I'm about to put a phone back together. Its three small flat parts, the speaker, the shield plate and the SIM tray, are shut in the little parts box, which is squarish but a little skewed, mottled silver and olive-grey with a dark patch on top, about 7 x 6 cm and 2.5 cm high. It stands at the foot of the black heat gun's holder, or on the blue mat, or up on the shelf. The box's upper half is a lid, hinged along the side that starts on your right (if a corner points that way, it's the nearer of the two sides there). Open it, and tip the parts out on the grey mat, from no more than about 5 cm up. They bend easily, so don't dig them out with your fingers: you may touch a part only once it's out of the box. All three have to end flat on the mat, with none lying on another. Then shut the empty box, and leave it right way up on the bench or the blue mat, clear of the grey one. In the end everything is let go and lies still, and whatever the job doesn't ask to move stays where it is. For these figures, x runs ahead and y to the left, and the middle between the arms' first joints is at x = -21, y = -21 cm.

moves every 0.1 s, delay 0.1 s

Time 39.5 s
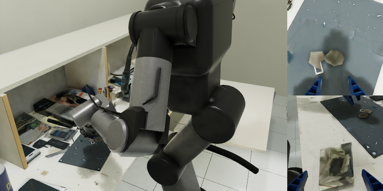C528 R504660487439547436427499569073e584574545 L451662456493582556599500513034e492589366

R502496502 L503503502
R502497502 L502502503499499500500
R502497502 L502502502
R501497503 L502502502
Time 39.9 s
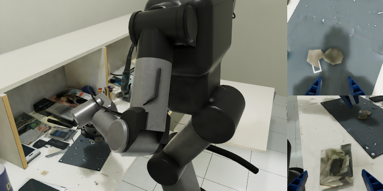C528 R504659488439547436427499569073e585572545 L451664456492584554599500514034e493590367

R501498502 L502502501
hold
hold
hold
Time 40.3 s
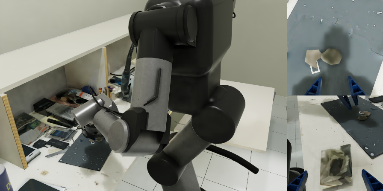C528 R505658488439547436428499569073e586571546 L452664456492584554599500514034e493591368

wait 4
L497501502498492499500
L494502504497485498500
L494501507497484498500
L493502505497484498500
L492501506498484498500
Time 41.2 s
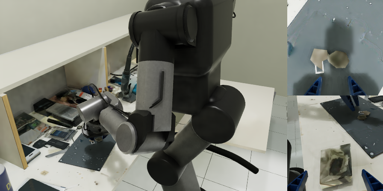C528 R505658488439547436428499569073e586571546 L450665457484586548594499533034e498594373

L492501506497484498500
L492501507497484498500
L492501507497484498500
L491502506497484498500e492504514
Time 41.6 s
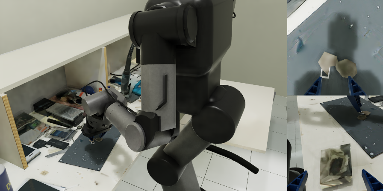C528 R505658488439547436428499569073e586571546 L446667459475589538582498557034e502598383

L491501507497484498500e487502512
L491501506497485499500
L493501508497484498500
L493502506497484498500e488502518
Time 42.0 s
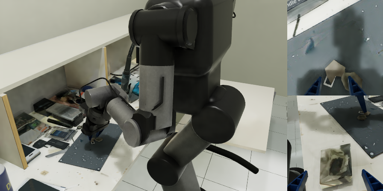C528 R505658488439547436428499569073e586571546 L444667461471591529568499573034e500600389

L491501507497484498500e480500513
L493505503498492499500
L497508504
L500509500
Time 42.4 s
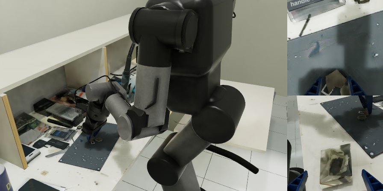C528 R505658488439547436428499569073e586571546 L441669463469593521554500584034e495600394

L500505500e482496490
L500502500500500500488e482496490
L498500499499501501488
L500500501500500500493
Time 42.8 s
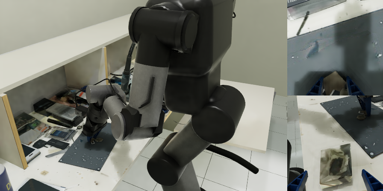C528 R505658488439547436428499569073e586571546 L441671463469593521554500584029e492599392

L500500500500500500494
L500500500500500500494
L500500500500500500494
L500496500500500500504
L500493500
L494492502e481495495
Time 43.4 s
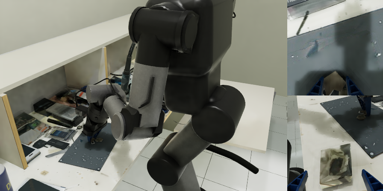C528 R505658488439547436428499569073e586571546 L442671463469593521554500584028e491599392

L489494504e473492496
L483497505
L483499507
L484501506
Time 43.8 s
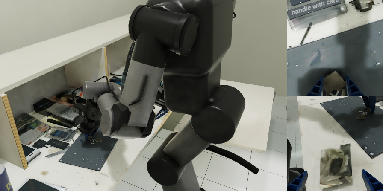C528 R505658488439547436428499569073e586571546 L438669465469593520554500584028e484597391

L486503507e477491503
L492505504e478491499
L494504500
L499502501500501501514
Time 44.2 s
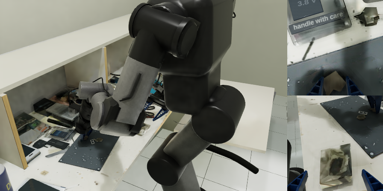C528 R505658488439547436428499569073e586571546 L433671466469593521554500584028e477594393

L499500501500500500507
hold
hold
hold
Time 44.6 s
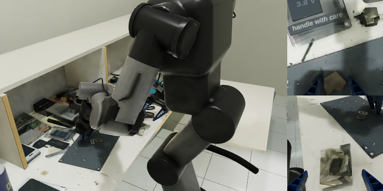C528 R505658488439547436428499569073e586571546 L433671467469593521554500584035e477594393

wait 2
L500494500
L500488500
L515478493e495494483
L531470485e502495472
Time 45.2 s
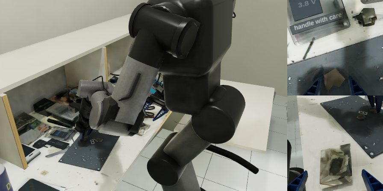C528 R505658488439547436428499569073e586571546 L434668466469593520554500584035e477594391

L542470480
L542470480
L525482488
L508495496
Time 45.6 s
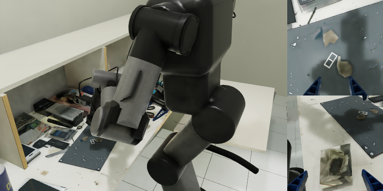C528 R505658488439547436428499569073e586571546 L449656459469593521554500584035e479593382

hold
hold
hold
hold
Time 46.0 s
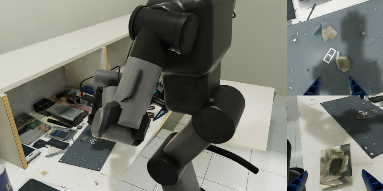C528 R505658488439547436428499569073e586571546 L450655459469593521554500584035e480593381

hold
hold
hold
hold
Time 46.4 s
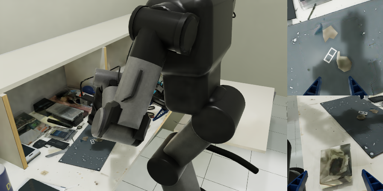C528 R505658488439547436428499569073e586571546 L449655458469593521554500584035e480593381

hold
hold
hold
hold
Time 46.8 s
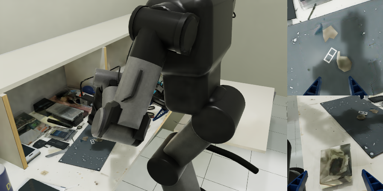C528 R505658488439547436428499569073e586571546 L449655458469593521554500584035e480593381

done
